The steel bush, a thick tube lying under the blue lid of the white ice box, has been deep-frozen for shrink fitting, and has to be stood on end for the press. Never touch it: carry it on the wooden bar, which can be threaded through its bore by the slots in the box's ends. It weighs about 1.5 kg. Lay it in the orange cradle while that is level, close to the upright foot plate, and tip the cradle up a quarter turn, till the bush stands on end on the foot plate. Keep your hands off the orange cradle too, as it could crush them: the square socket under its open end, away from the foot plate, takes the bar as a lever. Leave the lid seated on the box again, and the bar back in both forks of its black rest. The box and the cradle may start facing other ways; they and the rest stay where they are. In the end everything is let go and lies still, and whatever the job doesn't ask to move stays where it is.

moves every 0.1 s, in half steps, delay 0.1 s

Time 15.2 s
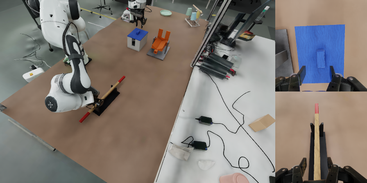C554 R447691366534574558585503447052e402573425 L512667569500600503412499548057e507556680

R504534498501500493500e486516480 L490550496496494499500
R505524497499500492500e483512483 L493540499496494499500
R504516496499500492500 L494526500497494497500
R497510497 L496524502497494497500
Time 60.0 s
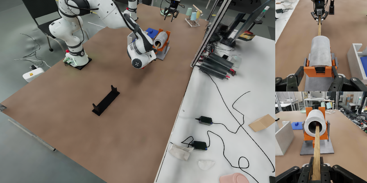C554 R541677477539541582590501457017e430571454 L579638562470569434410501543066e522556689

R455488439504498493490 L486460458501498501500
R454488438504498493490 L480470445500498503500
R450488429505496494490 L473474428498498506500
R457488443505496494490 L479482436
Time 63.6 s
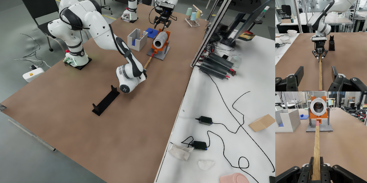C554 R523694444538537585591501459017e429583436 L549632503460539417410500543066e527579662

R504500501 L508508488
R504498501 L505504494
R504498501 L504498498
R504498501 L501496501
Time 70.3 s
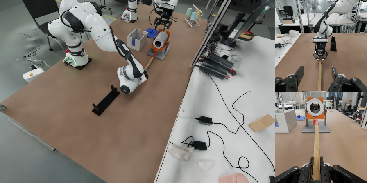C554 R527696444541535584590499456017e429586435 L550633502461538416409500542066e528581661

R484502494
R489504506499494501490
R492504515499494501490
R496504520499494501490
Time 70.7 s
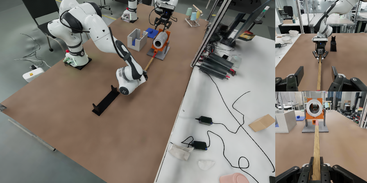C554 R526696442542535584590499456017e429586434 L550633502461538416409500542066e528581661

R496502523497494500490
R496502520497494500490
R495504514496494502490
R492504509
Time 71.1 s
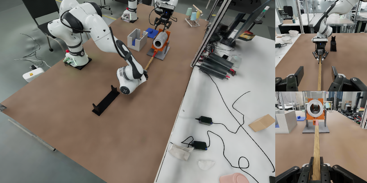C554 R527696444541534584590499457017e429586434 L550633501461538416409500542066e528581661

R492504506
R490504505
R490504505
R490504505
R492504503
R490504502
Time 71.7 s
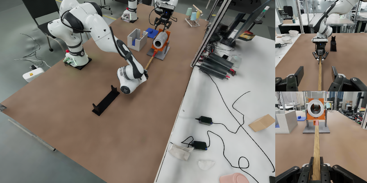C554 R527696445540534585590499457017e430586434 L550633501461538416409500542066e528581661

R493502499
R494500498
R497498497
R497496497
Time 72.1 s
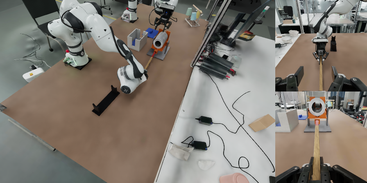C554 R526696445539536585591499459017e430586435 L550633501461538416409500542066e528581661

hold
hold
R497500503
R497502503
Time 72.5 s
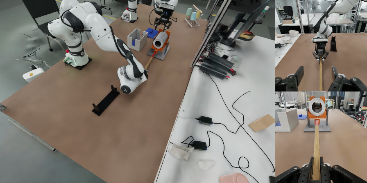C554 R526696445539536585591498459017e430586435 L550633501461538416409500542066e528581661

R497502503
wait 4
R500494506500502500490
R501492508499504501490
R501488514496504502490
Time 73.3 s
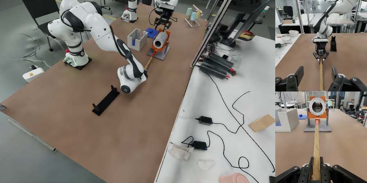C554 R526696445539537585591499459017e430585435 L550633501461538416409500542066e528581661

R501484517496506502490
R502484515496506502490
R505486510500506500490
R507490507503506500490
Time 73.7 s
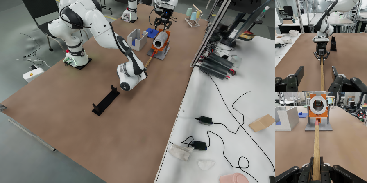C554 R525695447539540583591498458017e429582437 L550633501461538416409500542066e528581661

R509494502504506498490
R511496499504506498490
R511496499504506498490
R511496499504506498490
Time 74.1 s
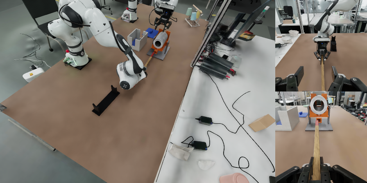C554 R524695447539540583591499458017e428581438 L550633501461538416409500542066e528581661

R508496499
R506498500
R506500500
R503500500
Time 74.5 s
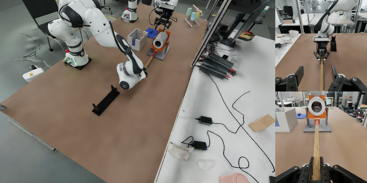C554 R526694447541539582590499456017e428581438 L550633501461538416409500542066e528581661

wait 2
R503502505
R506502511
R509502516
R510504519
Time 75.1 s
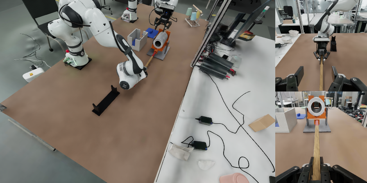C554 R526694448541539582590499456017e429581438 L550633501461538416409500542066e528581661

R511504521
R510506519
R510504519
R512504526
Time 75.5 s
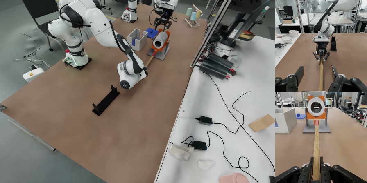C554 R527694449541539582590499456017e429581438 L550633501461538416409500542066e528581661

R515504532
R516504536
R520502541
R521500548
R500500500500500500490
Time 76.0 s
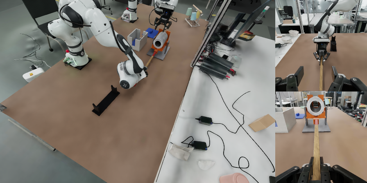C554 R527695449542539582589499455017e429581438 L550633501461538416409500542066e528581661

R500500500
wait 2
R492500485
R487500472
R482500466
R481498462
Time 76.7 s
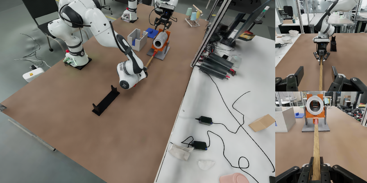C554 R526695447543540581589499454017e428581438 L550633501461538416409500542066e528581661

R481496467
R484496475
R492498491500494500490
R497500503500492500490
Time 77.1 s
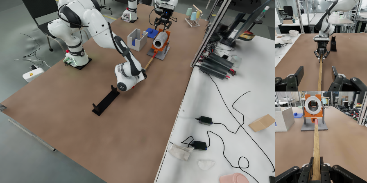C554 R525695443544539580588499452017e427581437 L550633501461538416409500542066e528581661

R499500513500492500490
R503500518500492500490
R503500518500492500490
R502500515500494500490
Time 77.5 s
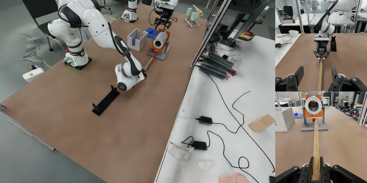C554 R525695444544539581588499453017e427581437 L550633501461538416409500542066e528581661

R501500508
R499500504
hold
hold
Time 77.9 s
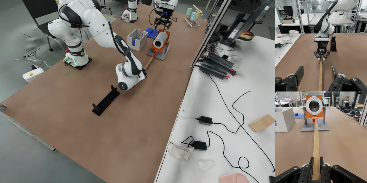C554 R525695445543539581588499453017e428581437 L550633501461538416409500542066e528581661

R498504509
R497506513
R495508517
R495508514
R494508510
R495506506
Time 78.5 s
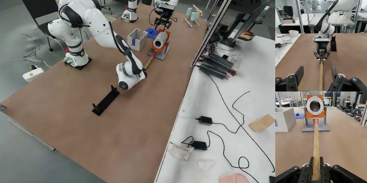C554 R525695447542539582589499454017e428581438 L550633501461538416409500542066e528581661

R495506503
R496506502
R496506502
R496504502
R497504500
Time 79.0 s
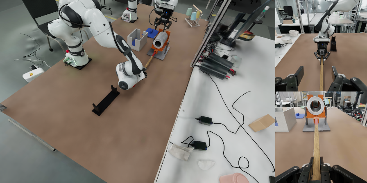C554 R525695447542539582589499454017e428581438 L550633501461538416409500542066e528581661

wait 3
R503502500
R506502502
R506502502
R504502501
R504500501
R504500498
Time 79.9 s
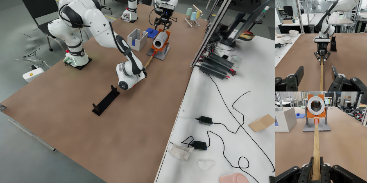C554 R525696448542539582589499455017e428581438 L550633501461538416409500542066e528581661

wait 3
R506500505
R508500509
R509502514
R511502518
R511502518
R511502518
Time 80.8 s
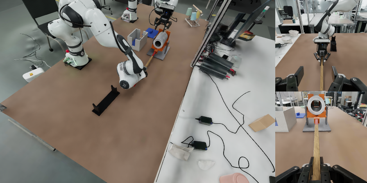C554 R526696450542540582589498455017e429581439 L550633501461538416409500542066e528581661

R510500519
R511498521
R511498523
R511498523
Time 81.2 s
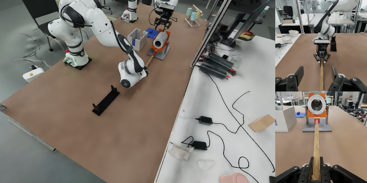C554 R527696452541540582590498456017e430581439 L550633501461538416409500542066e528581661

R510498519
R510498519
R510498519
R510498522504506501490
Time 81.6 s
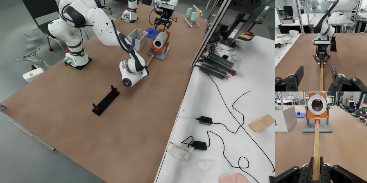C554 R529696454540540582590497457017e430581440 L550633501461538416409500542066e528581661

R510498522503506503490
R510498522503506503490
R510498522503506503490
R510498522503506503490
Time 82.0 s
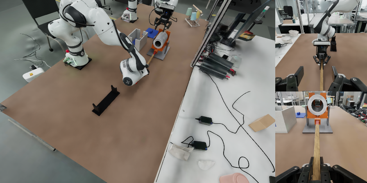C554 R530696457540540582590497457017e431581441 L550633501461538416409500542066e528581661

R510496522503506503490
R511496521503506503490
R508496518503506503490
R506496511503506503490
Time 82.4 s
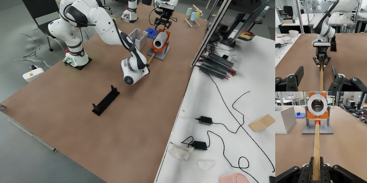C554 R531697460540540582590497457017e431581442 L550633501461538416409500542066e528581661

R503496508503506503490e494496498
R502496504504506501490e493496496
R500496503504506501490
R497496500504506501490
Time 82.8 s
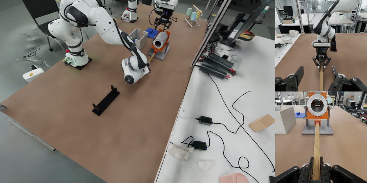C554 R532697461540541582590497457017e432581442 L550633501461538416409500542066e528581661

R499496499504506501490
R499496499504506501490
R500494500
R501494499
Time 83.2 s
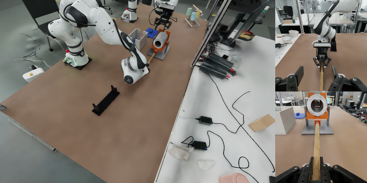C554 R531697461541540582590498456017e431581442 L550633501461538416409500542066e528581661

R504492498
R504492498
R504494498
R503494497
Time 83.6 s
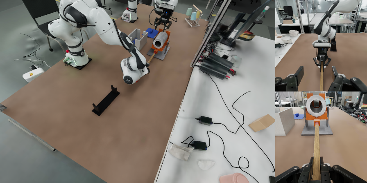C554 R532697461542539582589499455017e431581441 L550633501461538416409500542066e528581661

R501494499
R501494499
R501496499
hold
hold
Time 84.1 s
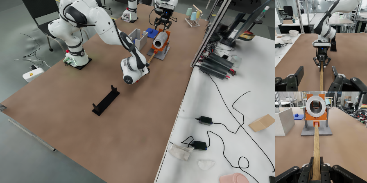C554 R532696461542539582589499455017e431580441 L550633501461538416409500542066e528581661

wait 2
R497472497490500505490
R497442495482500508490
R496404496472500513490
R493376496463498518490
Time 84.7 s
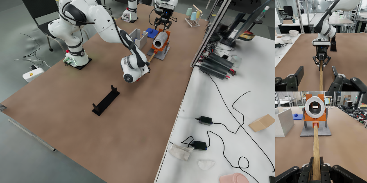C554 R533693461542542580589498454017e429577444 L550633501461538416409500542066e528581661

R493356502459498520490
R493350507457500521490
R497354516459500520490
R500360521460500518490
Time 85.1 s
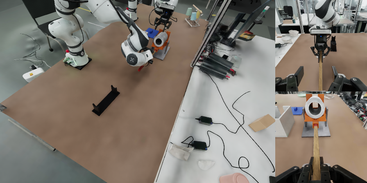C554 R533672461537560571589498455017e421562455 L550633501461538416409500542066e528581661

R505370528460500518490
R508376531460498518490
R514382536460498518490
R518384540459496520490
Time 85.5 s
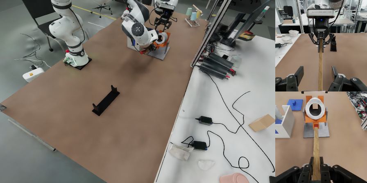C554 R534648467530577556589498454017e410552468 L550633501461538416409500542066e528581661

R524388542459496520490
R528390546460496521490
R533396550460496521490
R534398555460496521490
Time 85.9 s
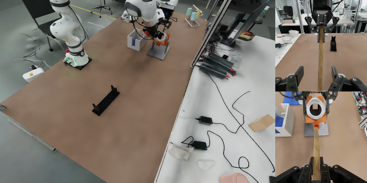C554 R537632474524588541589497454017e406550475 L550633501461538416409500542066e528581661

R539404559460494521490
R545408561460494521490
R548426551464496522490
R549442538469496520490
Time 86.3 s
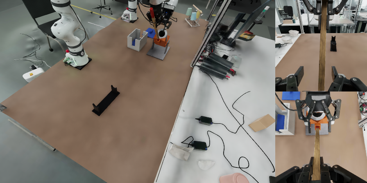C554 R541615487517596524589496455017e409551478 L550633501461538416409500542066e528581661

R539470513477496517490
R529492491484498512490
R520506478488498508490
R515514471490498505490
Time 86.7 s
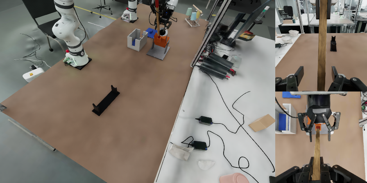C554 R544608494511598517590497456017e418555480 L550633501461538416409500542066e528581661

R513514474490498505490
R513512474490498505490
R511510478492498503490
R512508484493498502490
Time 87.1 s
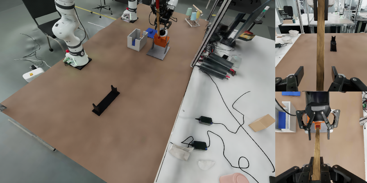C554 R545609492509598515590498457017e420556479 L550633501461538416409500542066e528581661

R508504491
R504500498
hold
hold
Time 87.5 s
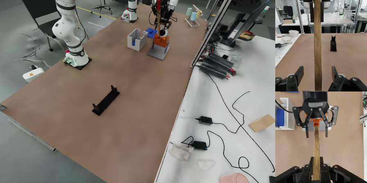C554 R546610490508599512590498457017e422558479 L550633501461538416409500542066e528581661

hold
hold
hold
L500500500500500500460
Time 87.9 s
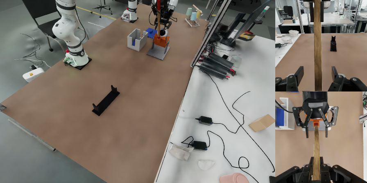C554 R546610490508599512590498457017e422558479 L550633501461538416409500542066e528581661

L500500500500500500460
L500500500500500500460
L500500500500500500460
L500500500500500500465
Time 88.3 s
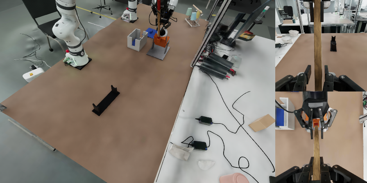C554 R546610490508599512590498457017e422558479 L550633501461538416409500542030e528581661

L500500500500500500474
L503500500501500499483
L503500500500500500483
L503500500500500500483
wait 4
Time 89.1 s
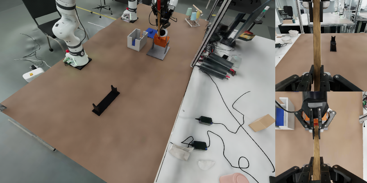C554 R546610490508599512590498457017e422558479 L550633501461538416409500542016e528581661

hold
hold
hold
hold
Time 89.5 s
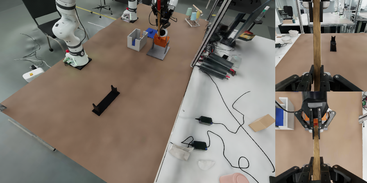C554 R546610490509599512590497457017e422558479 L550633501461538416409500542016e528581661

R499500501501500501536
R499500501501500501536
R499500501501500501536
R496500502501500501525
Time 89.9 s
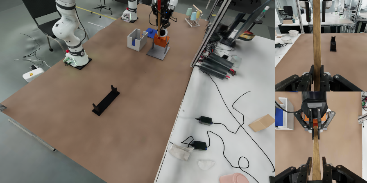C554 R547610490509599512590496457041e422558479 L550633501461538416409500542016e528581661

R496500502501500501511
R496500502
R496500502
R496500502
R496498502
R496498502
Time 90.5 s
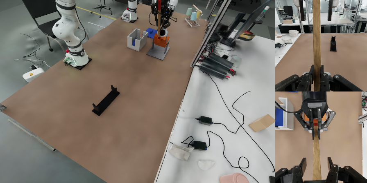C554 R547610490509599512590497457052e422558479 L550633501461538416409500542016e528581661

R496498499
R496498499
R496498499
R496498499
R497498497
R497500497
R507494519510500495500
R518488543521500492500
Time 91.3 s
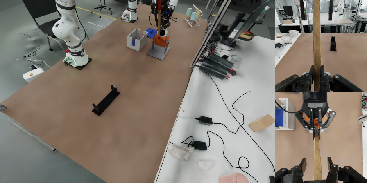C554 R546610491509599514590498457052e421557479 L550633501461538416409500542016e528581661

R510484565525500487500
R496484577526500486500
R486488567519500488500
R455494557511500491500
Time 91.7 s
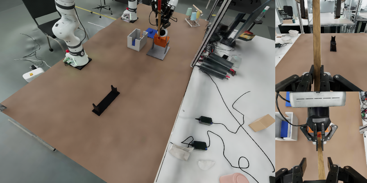C554 R547607501514595528590499457052e418555480 L550633501461538416409500542016e528581661

R433498548504500493500
R416502543
R428504533
R424504532
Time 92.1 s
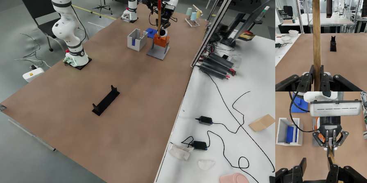C554 R539606508515594530590499457052e409551482 L550633501461538416409500542016e528581661

R425504533
R422504537
R435504531
R434498532512500489500 L507486514493500502490
